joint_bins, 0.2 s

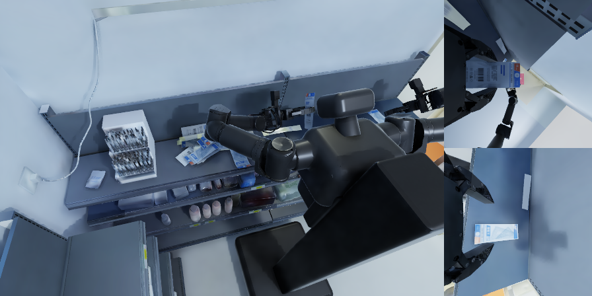R joints 120 -70 -102 -90 -78 33 30, 333 -666 101, 49 6 -87, 6 -100 -3, 103. L joints 94 140 64 -111 111 -14 -25, 378 -142 210, 4 -100 1, -76 -3 64, 76. Camera -367 512 1027, 59 -14 -80, -23 -97 0

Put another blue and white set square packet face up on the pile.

137 117 130 124 119 106 139 255 128 128 128 128 128 128 128 153
